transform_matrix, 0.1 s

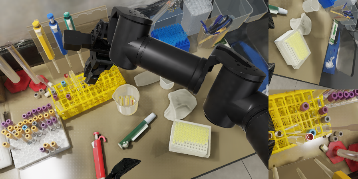R 584 14 84, 9 45 -89, 98 -20 0, 18. L 211 -58 200, 33 -76 -56, -92 -40 0, 60. Camera 150 2 832, 40 -15 -90, -35 -94 0
right matrix: 0.175 0.980 0.090 0.584 0.869 -0.197 0.453 0.014 0.462 -0.001 -0.887 0.084; gripper: 0.018
left matrix: 0.224 -0.917 0.331 0.211 -0.512 -0.399 -0.761 -0.058 0.829 0.001 -0.559 0.200; gripper: 0.060

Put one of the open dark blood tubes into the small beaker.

right matrix: 0.174 0.981 0.090 0.585 0.873 -0.196 0.447 0.013 0.456 0.001 -0.890 0.083; gripper: 0.005
left matrix: 0.224 -0.917 0.330 0.211 -0.512 -0.399 -0.761 -0.058 0.829 0.001 -0.559 0.200
